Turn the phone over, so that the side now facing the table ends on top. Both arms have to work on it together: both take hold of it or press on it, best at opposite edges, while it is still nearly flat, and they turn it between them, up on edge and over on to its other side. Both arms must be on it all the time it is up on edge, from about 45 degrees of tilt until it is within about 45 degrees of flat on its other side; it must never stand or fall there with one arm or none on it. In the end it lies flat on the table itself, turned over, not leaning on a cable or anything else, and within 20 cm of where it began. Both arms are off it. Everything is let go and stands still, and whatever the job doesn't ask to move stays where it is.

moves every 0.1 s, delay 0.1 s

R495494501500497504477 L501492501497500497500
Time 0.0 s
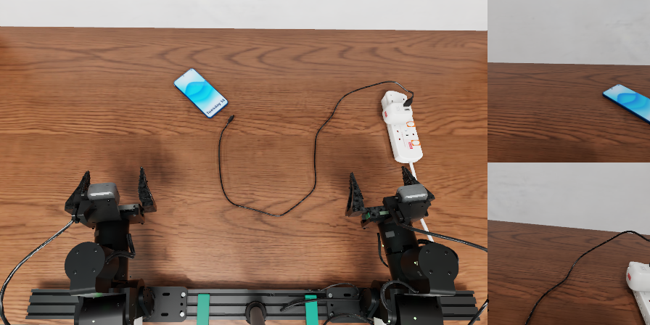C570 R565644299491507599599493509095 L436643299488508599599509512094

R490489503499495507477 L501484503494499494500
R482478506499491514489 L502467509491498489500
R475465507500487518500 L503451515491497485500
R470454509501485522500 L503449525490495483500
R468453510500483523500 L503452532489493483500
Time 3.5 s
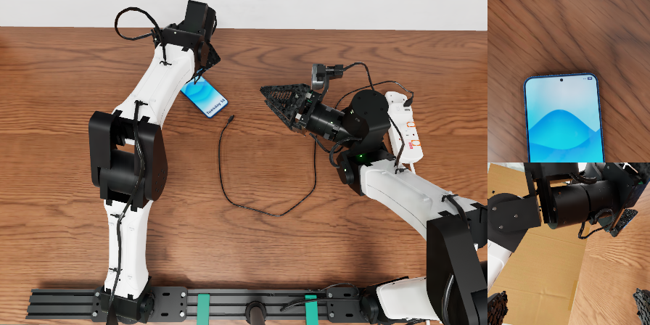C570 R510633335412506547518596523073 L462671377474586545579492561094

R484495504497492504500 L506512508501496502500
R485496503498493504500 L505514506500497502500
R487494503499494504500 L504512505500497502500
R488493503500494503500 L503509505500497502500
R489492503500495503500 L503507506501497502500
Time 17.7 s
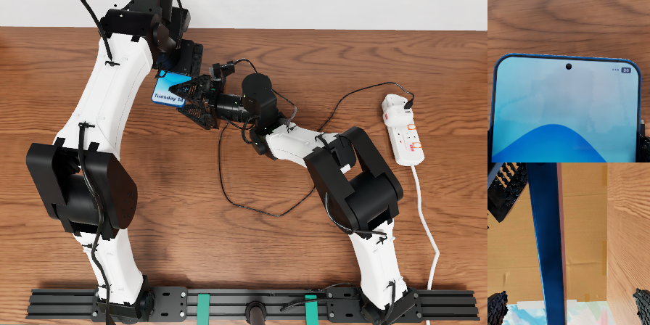C570 R462649343402503518502600496062 L463649365508589545598501482075

R498494503500501501460 L501492499
R498495502500500501467 L501492499
R498495501500500501478 L501492499
R499499501499501500493 L502492499
R499499501499501500493 L502492499
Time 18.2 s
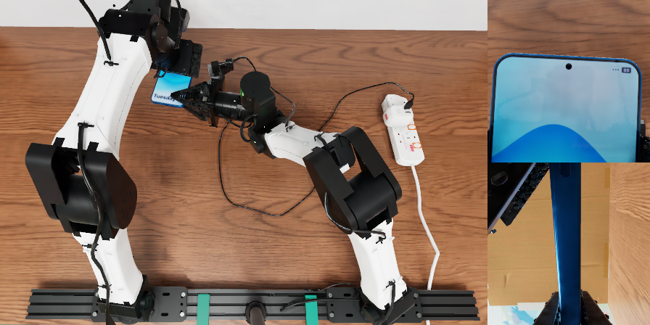C570 R461648344402502518502600497007 L463649365508589544598500482075

R499499501499500500493 L502492499
R503486500 L502492499
R506474499 L502492499
R506474499505501499493 L502487499505500499490
R504475497513500499493 L502482498510500499490
R503478497526500498493 L501476496516500499490
R503480498535500496493 L500472494519500498490
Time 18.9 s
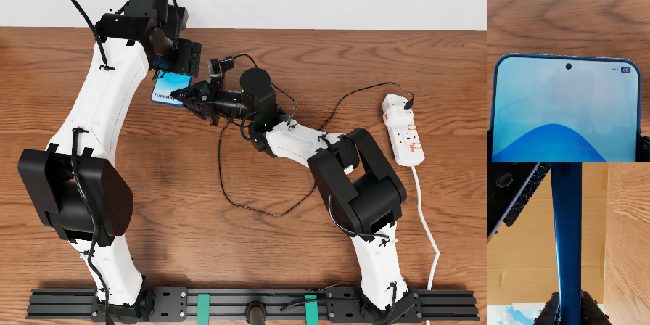C570 R461647344402504518504600502007 L463646365511586550598499481075

R503481497548499493493 L499467489521500497490
R503483497558499491493 L498464484521500497490
R502485498566499489493 L497465477520500497490
R502488499569499488493 L497469473519500498490
R503489500572500488493 L495476469519500498490
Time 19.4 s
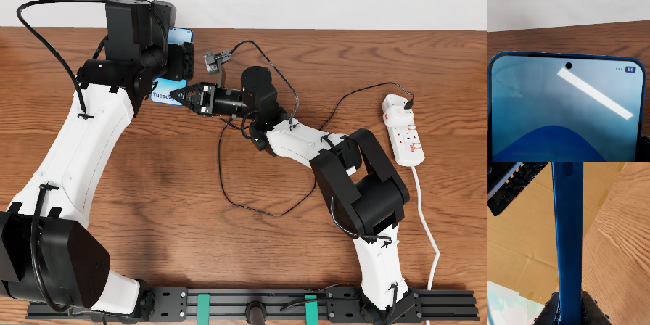C570 R461644343402503518512584554007 L462633361514564576598499482075

R503489501573500488493 L495480465519501498490
R503489501573501488493 L495488462518501498490
R503488502574501488493 L494493460518501498490
R503488503574501488493 L494502459518502498490
R504487503574501488493 L494508459518502498490
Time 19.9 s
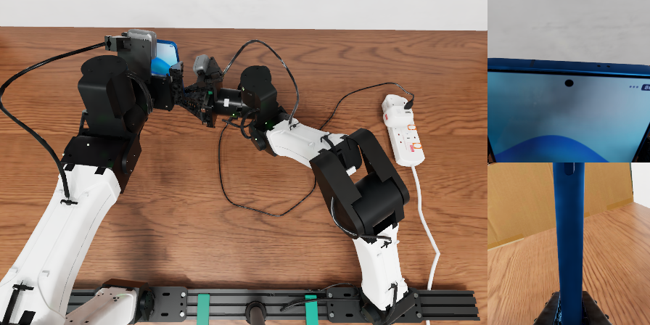C570 R461644342402503517517517597007 L459623346516535592599499484075

R504487503574501488493 L495516460517502498490
R505486504575501488493 L496522462517503498490
R505485504572501489493 L497527469516503499490
R506485505569501490493 L498530474515503499490
R506485504561501491493 L500530482512502500490
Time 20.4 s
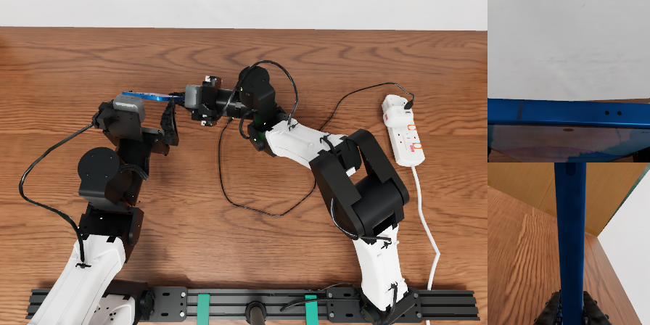C570 R460645342402503517512443581007 L456627329516502599599499484075

R506486504555501492493 L501530488508502500490
R506488505544501494493 L501527495503502499490
R506488504537501495493 L501522499501502499490
R505487503528501497493 L501516502499501499521
R505487502522501498493 L501512503497501499521
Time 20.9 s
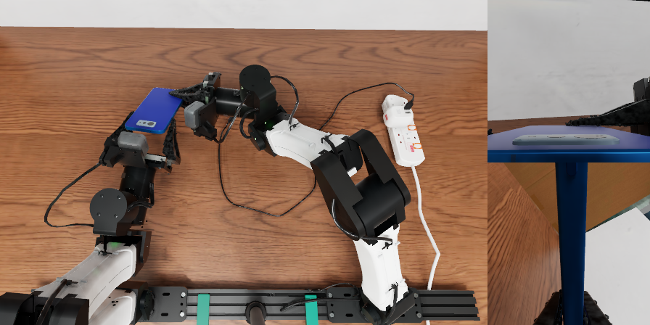C570 R461644342402503518506413549007 L455634323517486598599501483076

R504487501517500499493 L501509503497501499518
R504487500509500500493 L501511504496501499500
R503487499505500501493 L500512504496501499500
R503487500503500501493 L500512504496501499500
R504487499504500501493 L500514504490500500500
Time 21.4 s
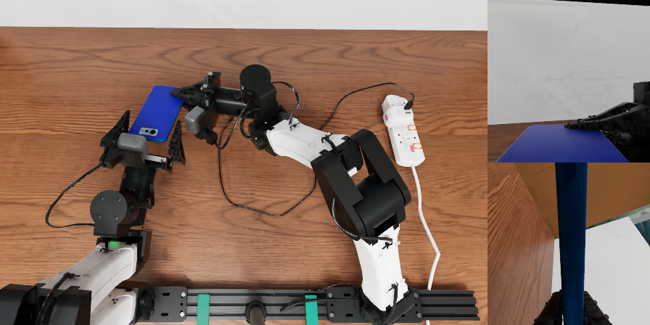C570 R461644343402503519504406535007 L455633323518484597598501482095

R503486499505500501493 L500516504484500501500
R503486499507500501493 L499509501482500502500
R503486499509500500493 L499499502484500503500
R503486499512500500493 L499502502483500504500
R503485499514500500493 L499506502482500504500
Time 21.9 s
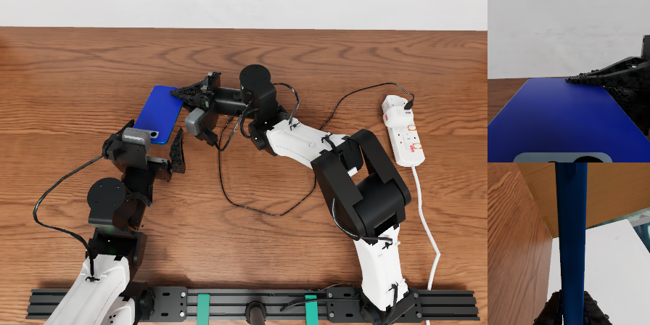C570 R461645343402503519502404529007 L455641322518512598598499482095

R503485499515500500493 L499509502482500504500
R503485499515500500493 L499508503484500504500
R503485499513500500493 L499505505488500504500
R503485499512500500493 L499504506488500503500
R503485499511500500493 L499507506486500503500
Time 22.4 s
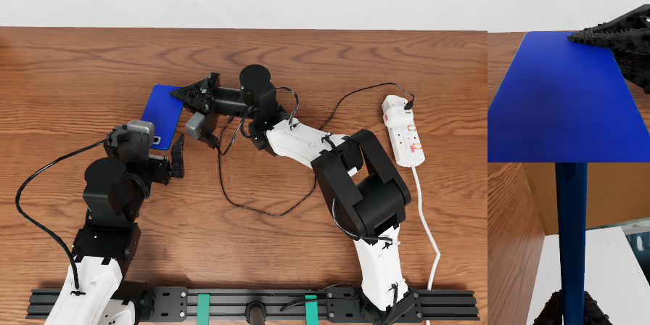C570 R461645343402504519499401515007 L455645320517536592598499482095

R503485499510500501493 L499509506485500504500
R503485499509500501493 L499510506482500504500
R503485499508500501493 L499509506479500505500
R503485499507500501493 L500503508478500505500
R503485499505500502493 L500500509478500506500
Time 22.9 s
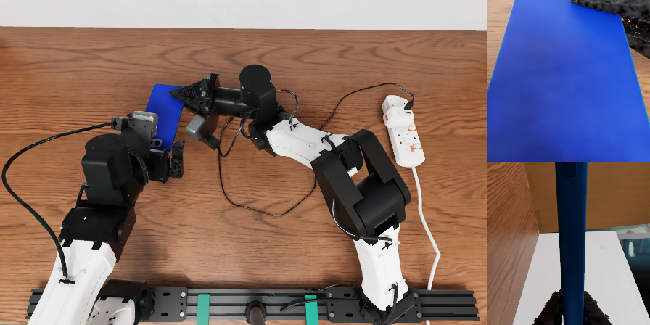C570 R461645343402504519498400506007 L455648319515559579598499482095

R503485499504500502493 L500500510480500505500
R503485499503500502493 L500501509483500505500
R503485499503500502493 L500503508489500504460
R503485499502500502493 L501504507494500503460
R503485499502500502493 L500506506496500503460
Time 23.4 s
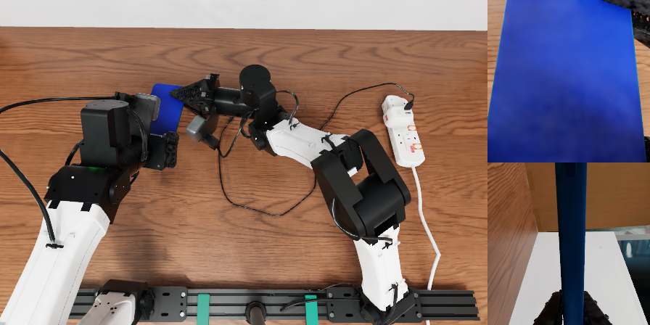C570 R461645343402504519497400505007 L455647320513575564598498482075

R503485498502500502493 L500506506496500503460
R503485498503500502493 L500507506496500503460
R503485498503500502493 L500507506496500503490
R503485498503500502493 L500507506496500503490
R503485498503500502493 L500507506496500503490
R503485498503499502493 L500507505496500502490
R503486498503499502493 L500507505497500502490
R503486498502500502493 L500507505497500502490
R503486499502500502493 L500507505496500502490
R503486499502500502493 L500507505496500502490
R503486498502500502493 L500507505497500502490
R503486498502500502493 L500507505497500502490
R503486498502500502493 L500507505496500502490
R503486498502500502493 L500507505496500502490
R503486498502500502493 L500507505496500502490
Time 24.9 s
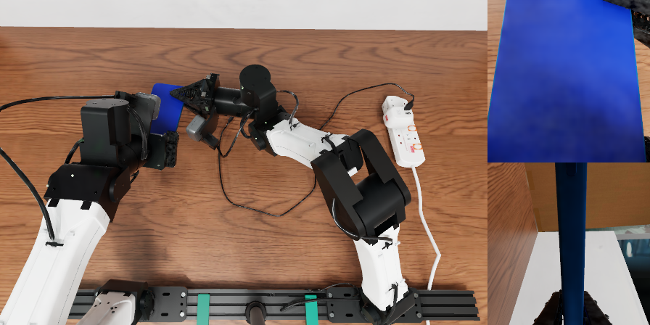C570 R461645343402503519497400505007 L455647320513576564598498482075

R503486498 L500507505497500502490
R502487499 L500507505496499502490
R501488499 L499508505496499502490
R501487499 L499507505496499502490
R501488499 L499508505496499502490
R501488499 L499508505496499502490
R501488499 L499508505496499502490
R501488499 L499508505496499502490
R501488499 L499508505496499502490
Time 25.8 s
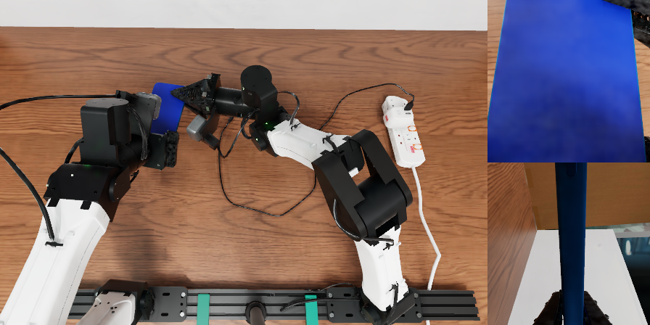C570 R462645343402503520498400505007 L455646320514576564598499481075

R500488498 L498508503497498502490
R499488496502498501493 L497508501497498502490
R498489496502498501493 L496508500497498502490
R498489496502498501493 L496508500497497502490
R498489496502498501493 L496508500497497502490
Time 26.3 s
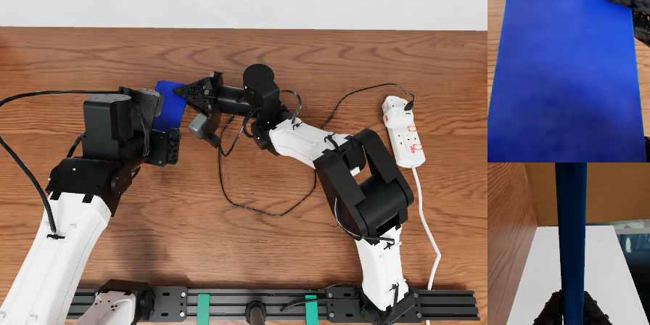C570 R463645344402503522498400505007 L456646322514576563598499479075

R498489496502498501493 L495508499497497502490
R498489495502498501493 L495508499497497502490
R498489495502498501540 L495508499497497502490
R498489495502498501540 L495508499497497502490
R498492496501498501533 L496506499498498501490
R497502497500498500509 L497503499
R497503498 L499502499
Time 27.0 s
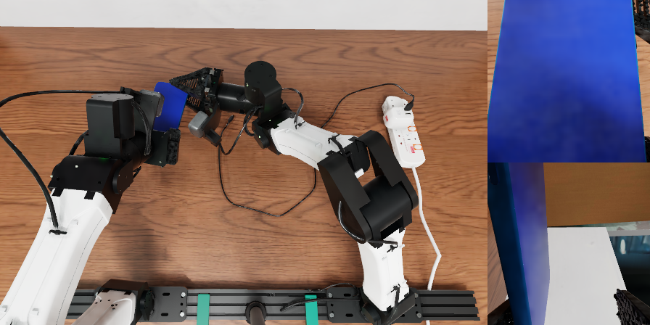C570 R463641344402501521499400502052 L455648322512578562598500481075

R497504499
R497504499
R498504499
R509504497
R521504495
R533505491
R543506494
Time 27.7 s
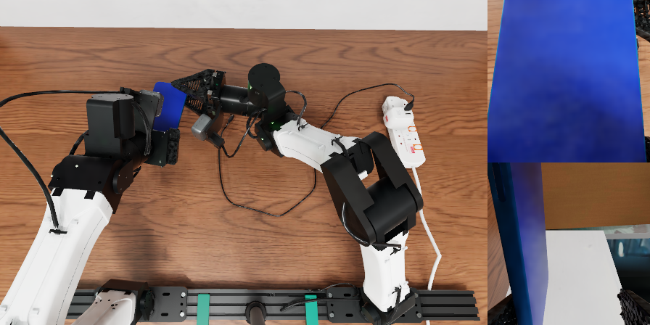C570 R466640341402500519500400501054 L455648322512578562598500481075

R533507498
R532511498497500498500 L501507504
R534521495495500497500 L502512510
R527525496494500497500 L502510509
R523523500494500497500 L502517514499501499490
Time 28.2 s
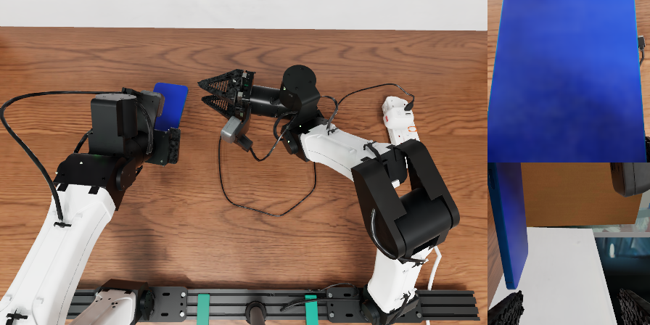C570 R480635339402498519501400498054 L455651323510579560598501482075

R518521499494500498500 L501522520
R516521499494500498500 L501523519
R511521502494501498500 L500528515498501499490
R506521503494501498500 L499529517
R504521503494501498500 L499525516499501499490
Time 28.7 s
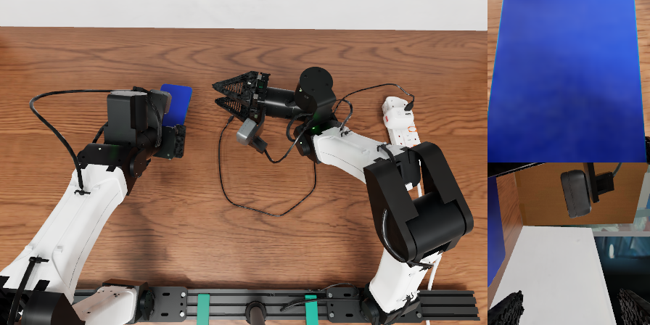C570 R485635337402498518501400497054 L455661330510580559598500482075

R504521503493501498500 L498530512
R504521504493502498500 L498531514499501500490
R504521504493502498500 L498526512
R504521504494502498500 L497531508
R504521505494502498500 L497533509500501499490
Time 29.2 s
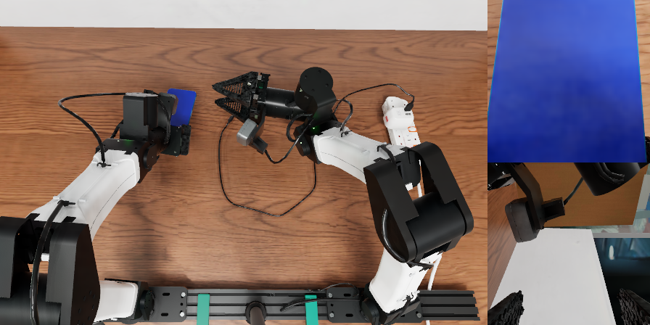C570 R485635337402498517502400497054 L455675335510582557598500483075

R504521505494502498500 L498529508
R504521505494502498500 L497530504
R504521505494502498500 L498527505
R504521505494502498500 L498524504
R503520504494502498500 L498522501
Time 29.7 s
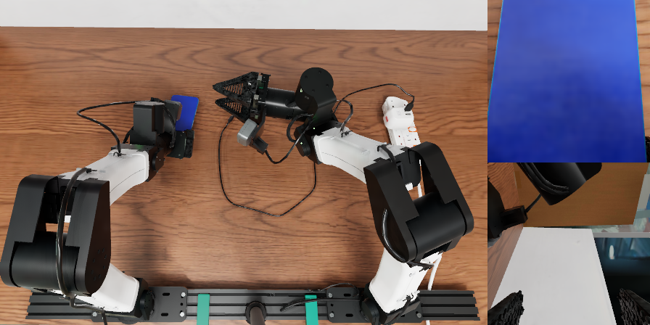C570 R486636337402498518501400497054 L455688338510582557599500483075

R501518504495502498500 L498516501
R500516504495501498500 L498512502
R500515503496501498500 L498514499
R500515503496501498500 L499517496497501499490
R500514503496501499500 L498519493496501499506
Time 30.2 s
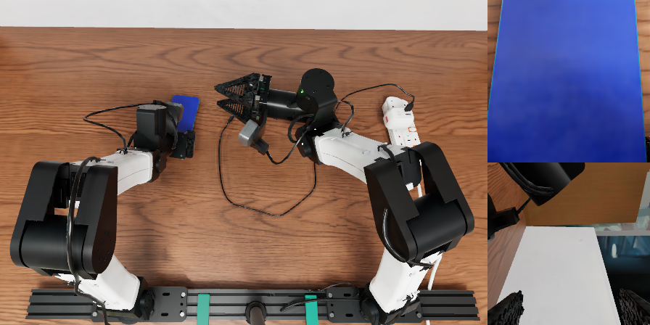C570 R486637337402499518501400499054 L455692340510580559599501483075

R500514503496501499500 L498522492495501500500
R500515503496501498500 L498522491495501500500
R500515503496501498500 L498522489494501500500
R500514503496501499500 L498519488494502500514
R500514503496501499500 L498516489495502499500
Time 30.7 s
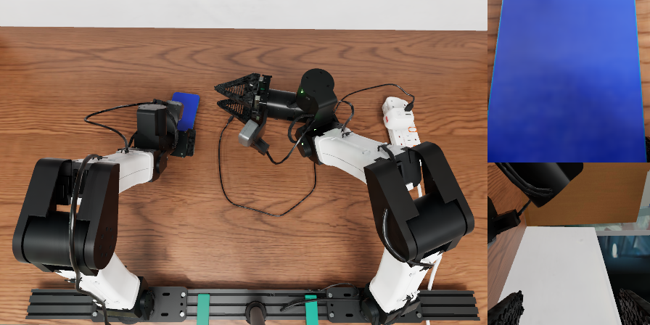C570 R486637337402499518501400499054 L455692342510578562599501483078

R500514503496501498500 L499511491496502499515
R500514503497501498500 L499506492497501500507
R500514503497501498500 L500498494499502500500
R500513503497501499500 L500490495501502499500
R500514503497501499500 L501475494504502499500
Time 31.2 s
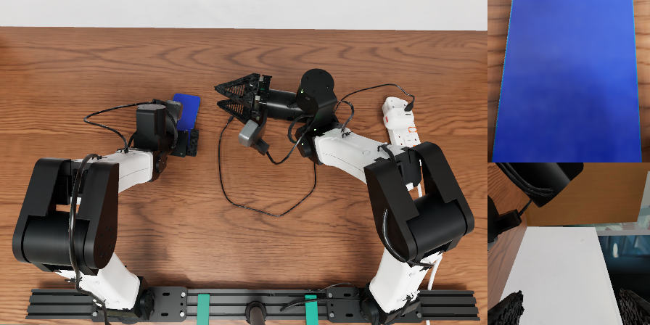C570 R486637337402499518501400500054 L454692342510578562599501483094

R500514503497501499500 L501461494508502499500
R499514503497501498500 L501462499509502499500
R500514504496501498500 L500462493510502499500
R500514504497501498500 L499467483508502499500
R499513504497501499500 L499472484507502499500
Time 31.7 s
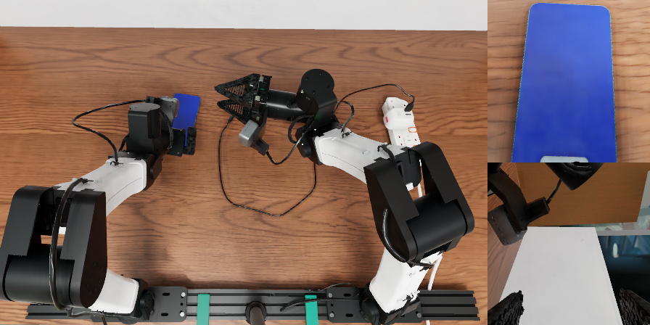C570 R486637337402499518501400500054 L454681339510573568599501483094

R499513504497501499500 L499473485508502499500
R500513504497501499500 L498480482506502499500
R500513504497501498500 L498483480506502499500
R500513504497501498500 L498482485506502499500
R500513504497501499500 L498487489504502500500
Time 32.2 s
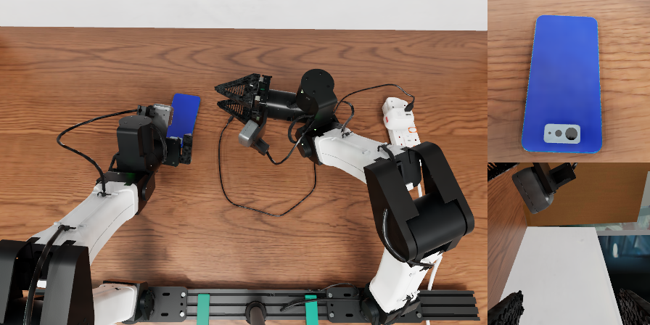C570 R486637337402499518501400500054 L454672332511567573599502483094

R500513504 L499489491504502500500
R500513504497501499500 L499492490503502500500
R500513504497501498500 L499493489503502500500
R499514504497501498500 L499493490503502500500
R500513504497501499500 L498493490503502500500
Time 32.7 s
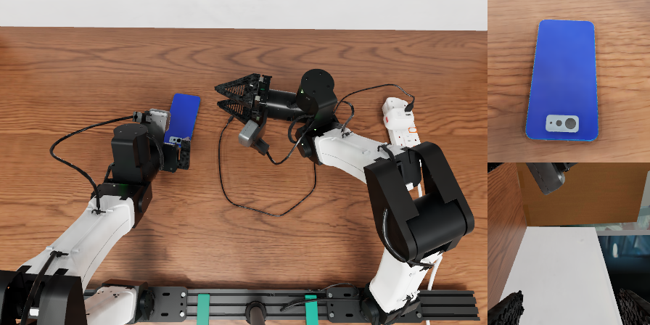C570 R486637337402499518501400500054 L454669329511564576599503483094

R500513504497501499500 L499493490503502500500
R500513504497501499500 L499494493502502500500
R500513504497501498500 L499496495
R499513503497501498500 L499498497
R499513503497501499500 L499498497
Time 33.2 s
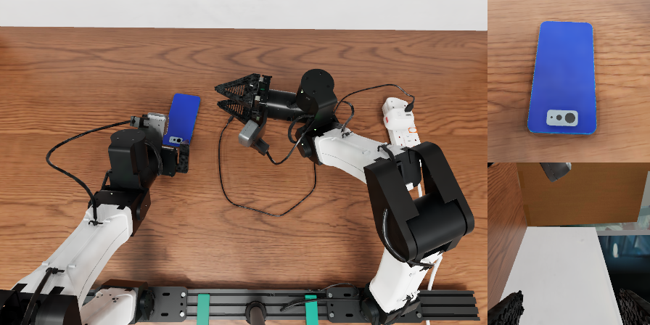C570 R486637337402499518501400500054 L453668327511563577599503484094

R500513504 L499498497
R500513504497501499500 L500498497
R500513504497501498500 L500498497
R499513504497501498500 L500498497
R499513504497501499500 L500498497
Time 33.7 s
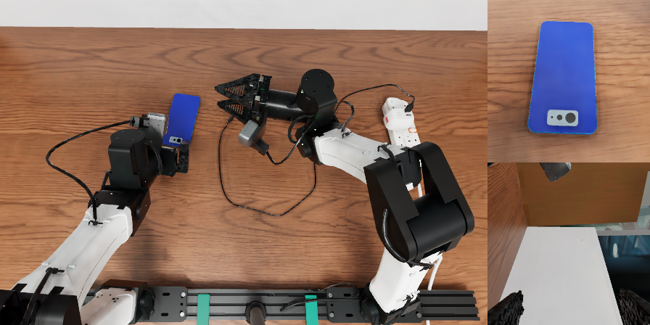C570 R486637337402499518501400500054 L453668327511563577599503484094

R500512504 L500498497
R500513504497501499500 L500498497
R500513504497501499500 L501499498
R500513504497501498500
R500513504497501498500
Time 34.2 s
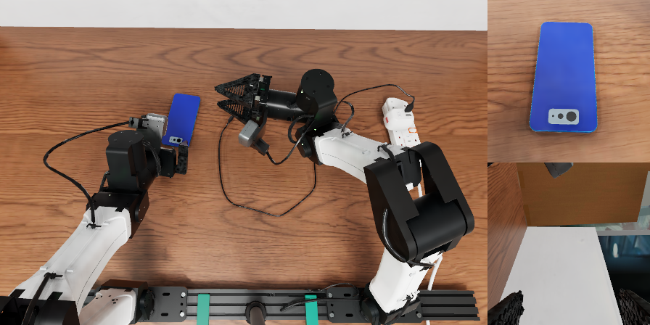C570 R486637337402499518501400500054 L453667326512562577598503483094

R500513504497501499500
R499513504
R500513504497501499500
R500513504497501498500
R500513504497501498500
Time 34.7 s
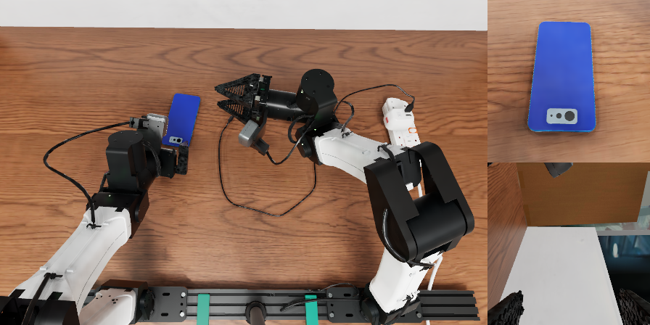C570 R486637337402499518501400500054 L453667326512562577598503482094

R500513504497501499500
R499512504
R500513504497501499500
R500513504497501499500
R500513504497501499500
R500513504497501499500
R499513504497501498500
R500513504497501498500
R500512503497501499500
R500512503
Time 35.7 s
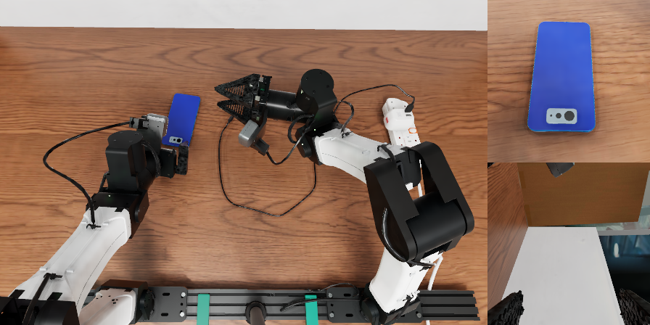C570 R486637337402499518501400500054 L453667326513562577598503482094

R499512503
R500512503497501499500
R500512503497501499500
R500512503
R500512503
R500512503
R500509503
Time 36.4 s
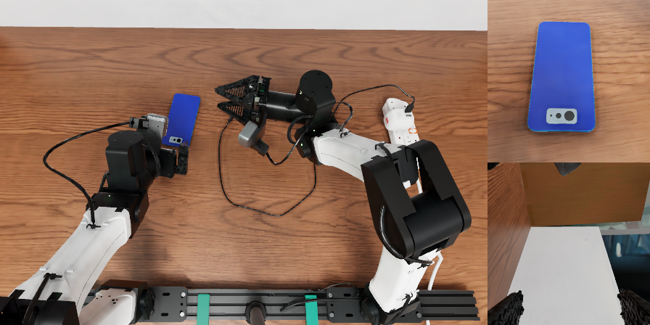C570 R486639337402500518500400502054 L453667326513562577598503482094

done
